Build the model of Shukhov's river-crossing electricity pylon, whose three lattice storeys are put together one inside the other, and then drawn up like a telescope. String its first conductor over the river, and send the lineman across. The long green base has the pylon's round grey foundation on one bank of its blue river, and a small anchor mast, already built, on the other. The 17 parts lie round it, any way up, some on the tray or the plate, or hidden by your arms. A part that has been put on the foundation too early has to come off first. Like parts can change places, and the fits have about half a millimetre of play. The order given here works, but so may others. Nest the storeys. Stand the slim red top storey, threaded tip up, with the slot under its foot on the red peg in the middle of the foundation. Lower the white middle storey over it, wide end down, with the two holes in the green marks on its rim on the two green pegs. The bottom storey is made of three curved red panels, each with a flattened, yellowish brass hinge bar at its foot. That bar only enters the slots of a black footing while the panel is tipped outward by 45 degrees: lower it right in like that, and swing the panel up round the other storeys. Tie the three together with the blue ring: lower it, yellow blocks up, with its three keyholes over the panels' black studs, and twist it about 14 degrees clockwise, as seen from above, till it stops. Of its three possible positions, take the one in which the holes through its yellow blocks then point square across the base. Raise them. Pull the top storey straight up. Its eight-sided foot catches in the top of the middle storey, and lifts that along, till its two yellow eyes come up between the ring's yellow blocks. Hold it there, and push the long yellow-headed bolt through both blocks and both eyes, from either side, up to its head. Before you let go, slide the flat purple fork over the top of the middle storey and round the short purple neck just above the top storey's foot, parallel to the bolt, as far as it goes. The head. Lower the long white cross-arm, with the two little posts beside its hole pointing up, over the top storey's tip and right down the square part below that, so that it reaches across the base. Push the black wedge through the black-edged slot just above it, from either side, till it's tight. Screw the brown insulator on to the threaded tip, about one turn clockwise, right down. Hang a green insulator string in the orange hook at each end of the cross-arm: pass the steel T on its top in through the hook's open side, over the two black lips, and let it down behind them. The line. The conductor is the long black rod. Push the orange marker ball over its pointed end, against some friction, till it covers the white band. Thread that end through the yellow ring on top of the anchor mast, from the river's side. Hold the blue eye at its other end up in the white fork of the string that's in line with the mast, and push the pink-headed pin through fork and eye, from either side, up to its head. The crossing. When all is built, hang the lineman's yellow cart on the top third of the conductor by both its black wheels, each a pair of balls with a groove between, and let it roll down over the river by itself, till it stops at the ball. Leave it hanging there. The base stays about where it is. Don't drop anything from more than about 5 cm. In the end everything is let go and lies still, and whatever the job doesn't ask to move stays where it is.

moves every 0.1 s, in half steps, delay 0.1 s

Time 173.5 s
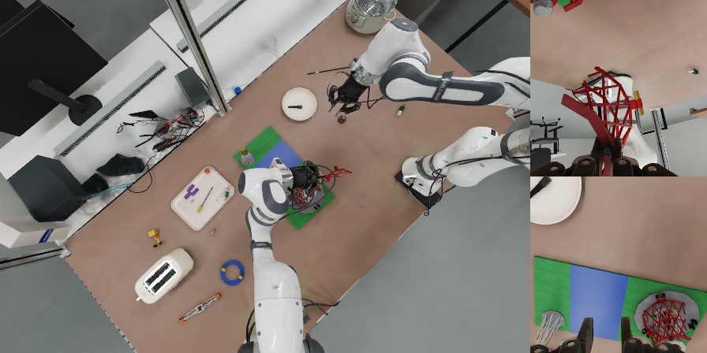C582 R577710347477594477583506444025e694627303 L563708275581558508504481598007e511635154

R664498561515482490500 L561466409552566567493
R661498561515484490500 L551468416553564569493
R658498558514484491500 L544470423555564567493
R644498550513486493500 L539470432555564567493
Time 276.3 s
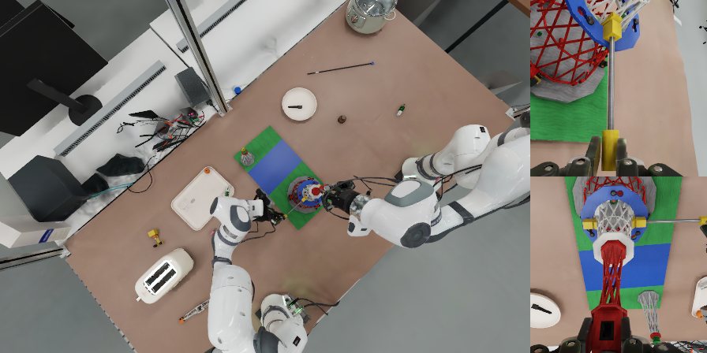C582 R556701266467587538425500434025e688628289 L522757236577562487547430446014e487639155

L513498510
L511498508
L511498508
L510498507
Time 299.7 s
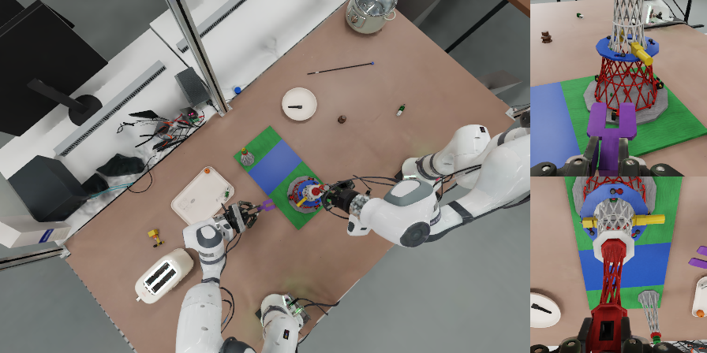C582 R556701267467586538425500434025e688628289 L500753246581546537542499409017e480638143

L608424457499466513490
L607422462499466513490
L607418464499464510490
L604422473499466510490
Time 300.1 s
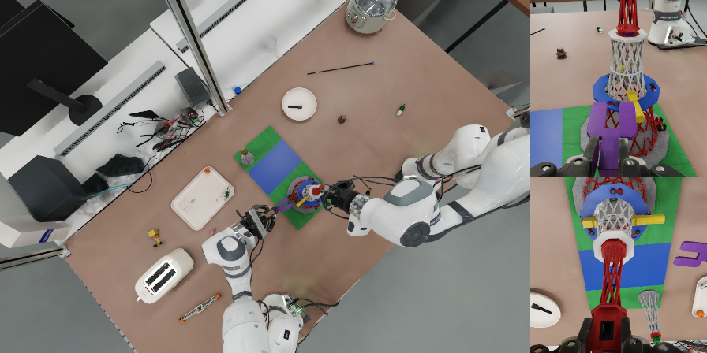C582 R556701267467586538425500434025e688628289 L519740245575545549555498417017e510630134

L599426479499468510490
L578448492500476511490
L558468503500482508490
L523490505502486507490
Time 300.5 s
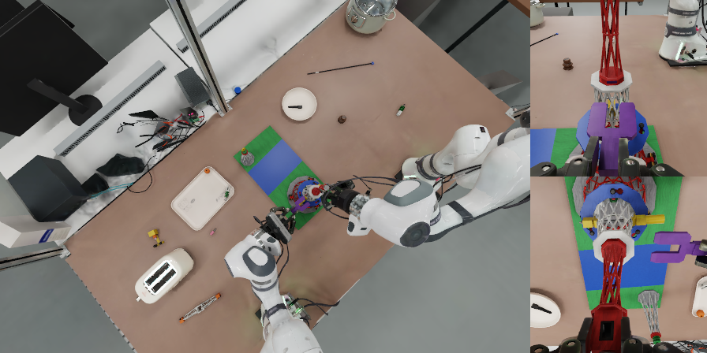C582 R556701267467586538425500434025e688628289 L536730245568548555563499422017e534630123

L499502504501488504490
L483508500501490501490
L479508499501490501490
L482506499501492501490
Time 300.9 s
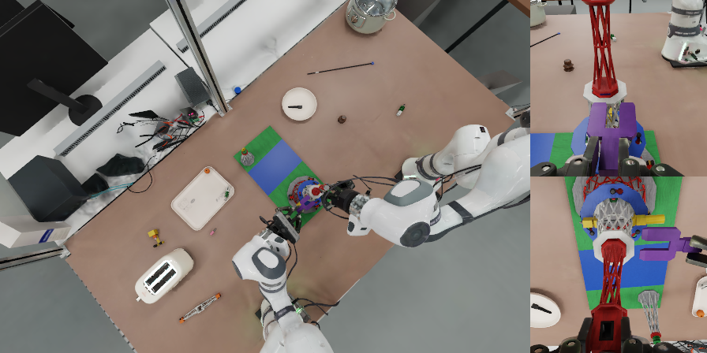C582 R556701267467586538425500434025e688628289 L538729246567549556564500423017e539632120

L482506499501492501490
L484506499501494501490
L489502497
L491500497
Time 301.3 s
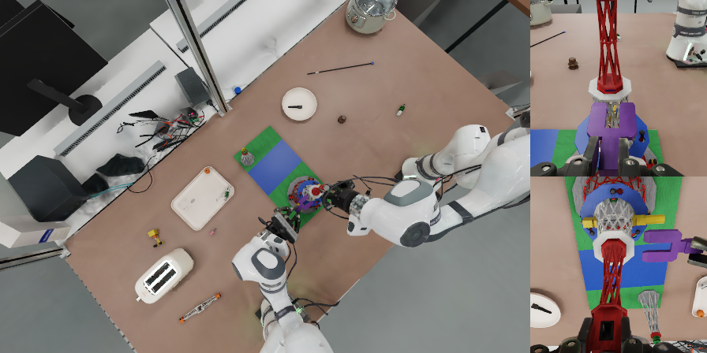C582 R556701267467586538425500434025e688628289 L536730246566549558566499425017e539632120

L494498497
L497498497
hold
hold
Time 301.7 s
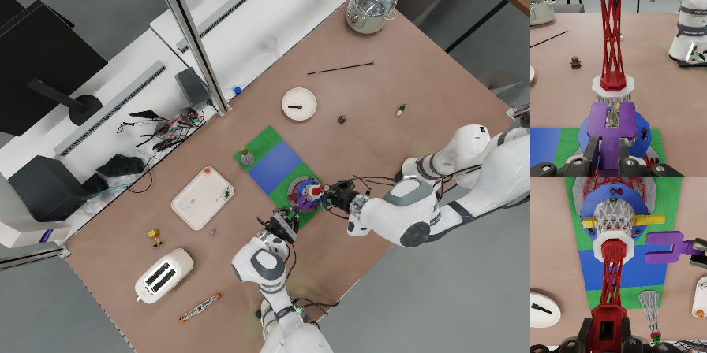C582 R556701267467586538425500434025e688628289 L535730246565549559567500426017e539632120

hold
hold
hold
L504500501
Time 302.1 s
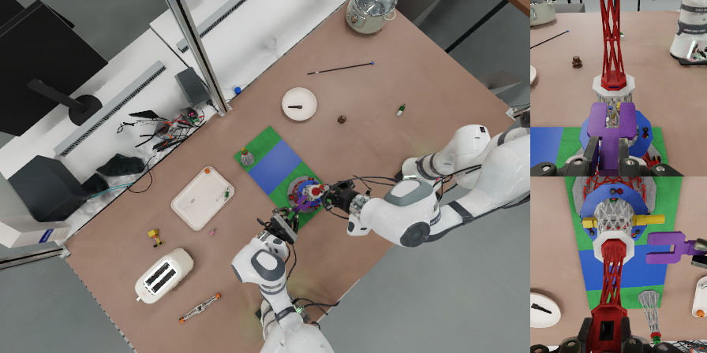C582 R556701267467586538425500434025e688628289 L535730246564549559567501426017e540632119

L504500501
L513498507500498500490
L519496512
L519496512
L517496514499496501490
L516496518
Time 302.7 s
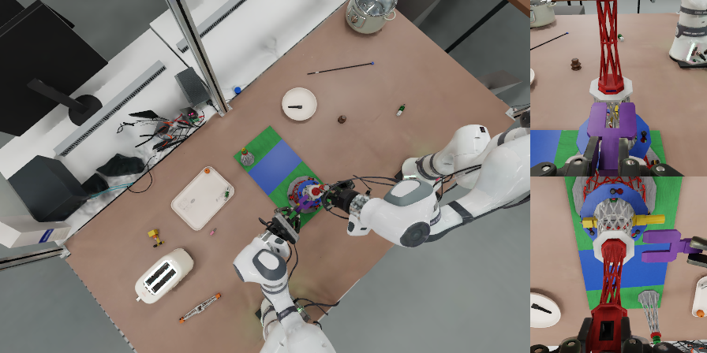C582 R556701267467586538425500434025e688628289 L537730246565548559567500426017e541632119

L516496521499494501490
L514494520
L514498520
L512500520
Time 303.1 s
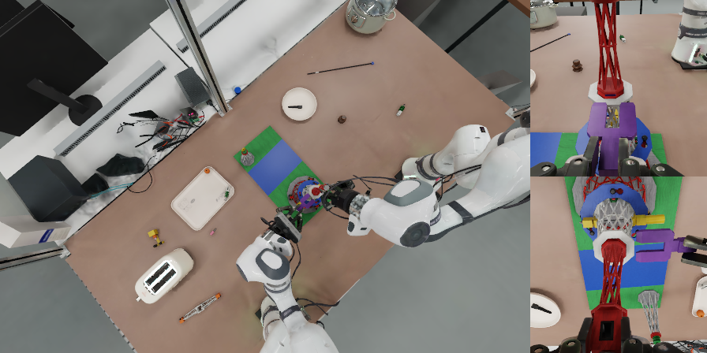C582 R556701267467586538425500434025e688628289 L539730248564548560568501427017e541633119

L510500518
L507498515
L504498515
L504496515
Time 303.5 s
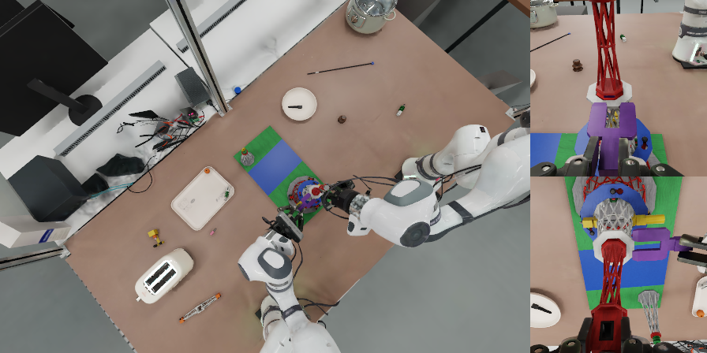C582 R556701267467586538425500434025e688628289 L539731248563549560568502427017e542633119

L504496515
L504496515
L504498513
L506500508
L504502504
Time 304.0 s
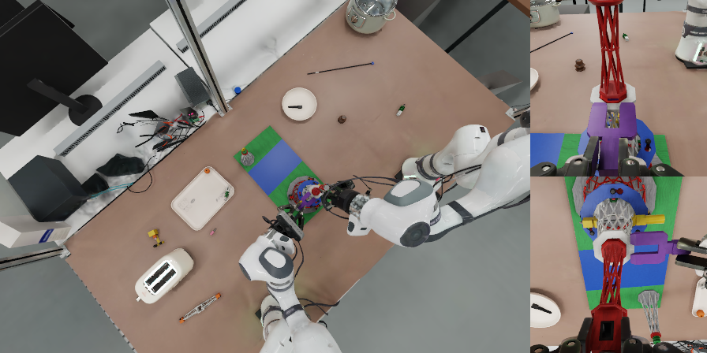C582 R556701267467586538425500434025e688628289 L540730249562549561569502428017e542633119

L503504503
L500504503
hold
hold
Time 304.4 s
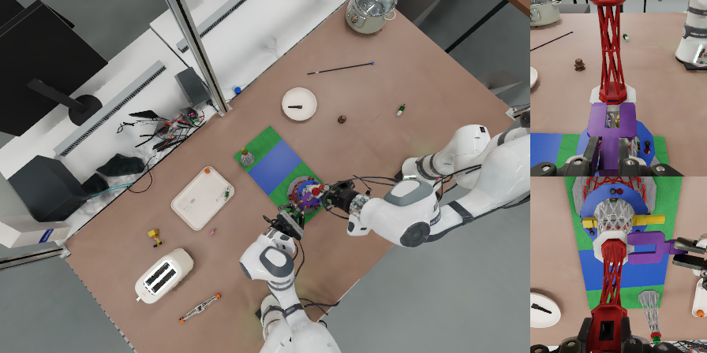C582 R556701267467586538425500434025e688628289 L540730250562549561570500428017e541632119

hold
hold
L497500497
L497500497
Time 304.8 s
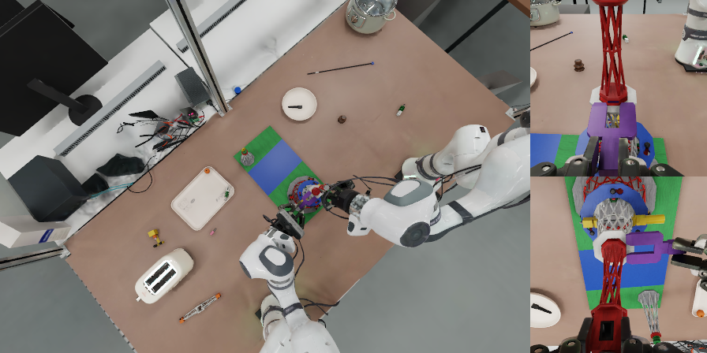C582 R556701267467586538425500434025e688628289 L540730250563549561570500428017e539632120

L497500497
L497500497
L497500497
L497500497
L497500497
hold
L499500496
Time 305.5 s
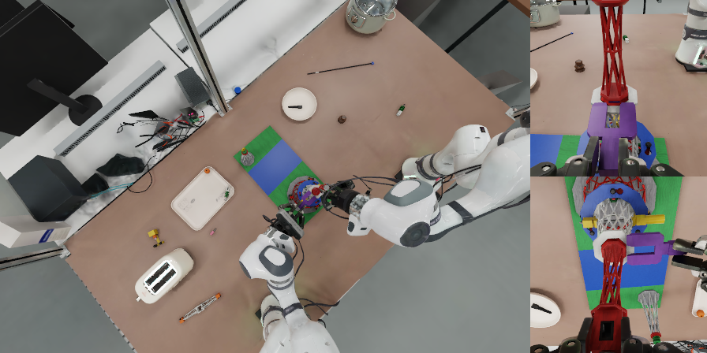C582 R556701267467586538425500434025e688628289 L540730250563549561569501428017e539632120

L500500497
L501500496
L501500496
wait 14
L503502503
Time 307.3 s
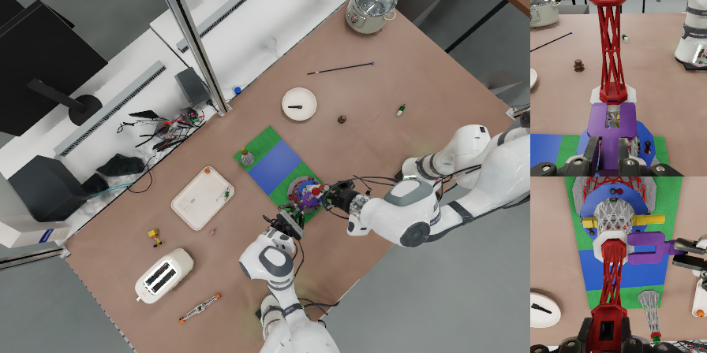C582 R556701267467586538425500434025e688628289 L540730250563549561569501428017e540632119

L506500506
L509500508
L510500513
L513500515
L513500518
L514500522
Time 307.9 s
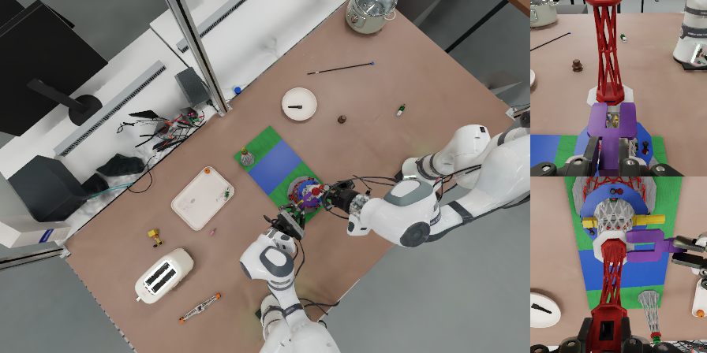C582 R556701267467586538425500434025e688628289 L541730250563549560568501427017e540632119

L515500525
L512500525
L507500524
L505500524
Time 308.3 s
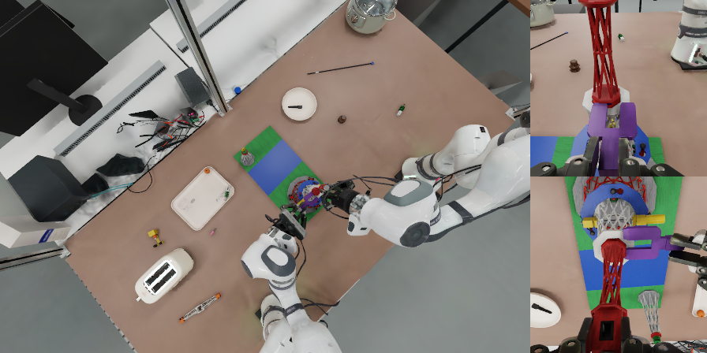C582 R556701267467586538425500434025e688628289 L542730250564549559568501427017e540632119

L505500524
L505500524
L505500524
L506500523
R499500496 L505500518
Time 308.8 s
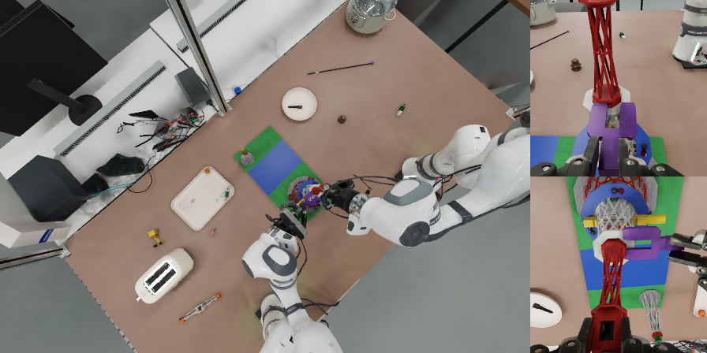C582 R556701268467586538424500435025e688628289 L543730251562550560569501427017e540632119

R498500493 L504500515
R498500493 L504500515
R498500493 L504500515
R498500493 L504500515
R498500493 L499500516
R498500493 L490498516
R497500494 L490498516
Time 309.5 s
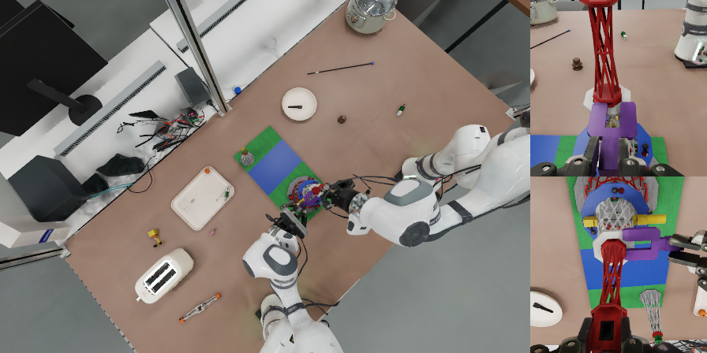C582 R556701267467586538425500434025e688628289 L542730251562551560569501428017e540632119

R499500496 L493498516
L499494513
L502492510
R499502504 L503492506
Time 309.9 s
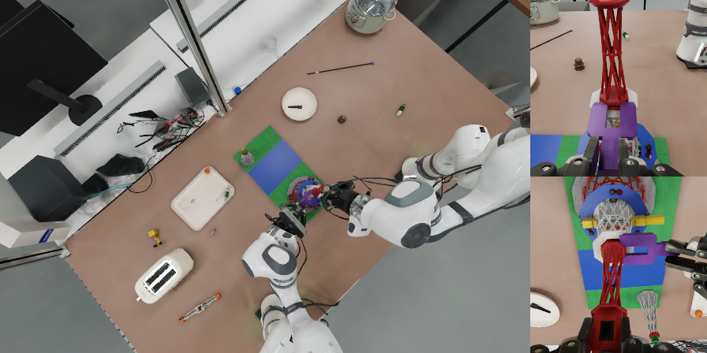C582 R556701266466586538425500434025e688628289 L542730252562550560569501428017e540632120

R499502504 L506492503
R499502504 L508494500
R499502504 L511496497
R499502504 L511500497
R499502504 L508504497
R499502504 L507508498
R499502504 L504510501
L501510504
L499508507
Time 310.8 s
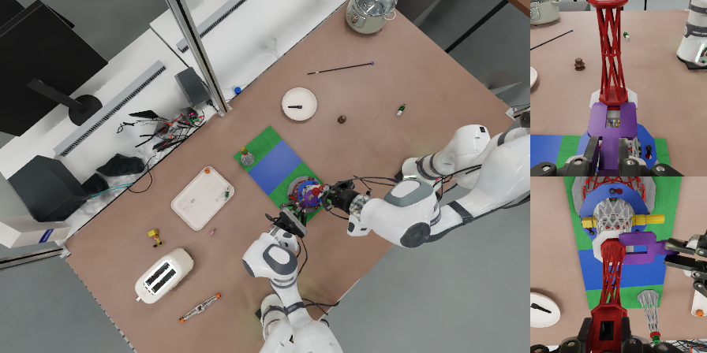C582 R556701267467586538425500434025e688628289 L542730252562550561570501428017e540632120

L497504509
L494500509
L500500506
L504500501
